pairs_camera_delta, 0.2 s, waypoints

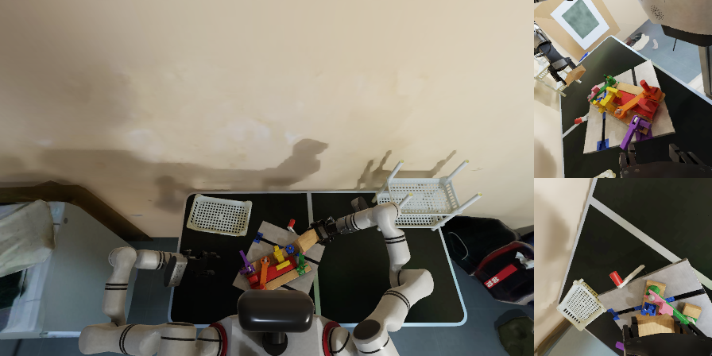R 186 219 1156, -55 35 76, 48 88 -5, 52. L -196 318 1097, 72 25 64, -38 92 7, 53. Camera 1329, 0 -50 -87

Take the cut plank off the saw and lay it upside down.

R: position x=-32 y=-3 z=-15 rotation rx=+1.9 ry=-7.0 rz=+1.7 grip=-41 | L: position x=+21 y=-17 z=-19 rotation rx=+2.6 ry=+6.1 rz=-2.3 grip=+5
